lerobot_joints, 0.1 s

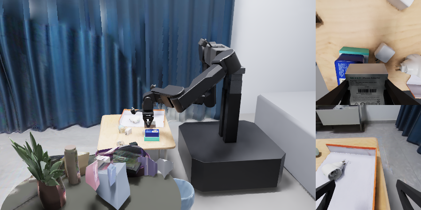R joints 5 4 -2 -105 -6 0 33, 435 -232 107, 92 0 -39, -2 -100 -3, 99. L joints 61 -25 -86 88 82 61 -70, 451 116 89, -1 -1 -100, -4 -100 1, 47. Camera 575 1781 824, -10 -93 -34, -99 11 0
{"right_j1.pos": 5.2, "right_j2.pos": 3.8, "right_j3.pos": -2.2, "right_j4.pos": -104.9, "right_j5.pos": -5.7, "right_j6.pos": 0.2, "right_j7.pos": 32.7, "right_grip.pos": 99, "left_j1.pos": 60.9, "left_j2.pos": -25.0, "left_j3.pos": -86.1, "left_j4.pos": 88.4, "left_j5.pos": 82.1, "left_j6.pos": 61.4, "left_j7.pos": -70.2, "left_grip.pos": 47}

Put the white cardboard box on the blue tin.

{"right_j1.pos": 5.2, "right_j2.pos": 3.8, "right_j3.pos": -2.2, "right_j4.pos": -104.9, "right_j5.pos": -5.7, "right_j6.pos": 0.2, "right_j7.pos": 32.7, "right_grip.pos": 99, "left_j1.pos": 62.6, "left_j2.pos": -29.0, "left_j3.pos": -88.8, "left_j4.pos": 92.3, "left_j5.pos": 82.7, "left_j6.pos": 58.3, "left_j7.pos": -69.1, "left_grip.pos": 42}
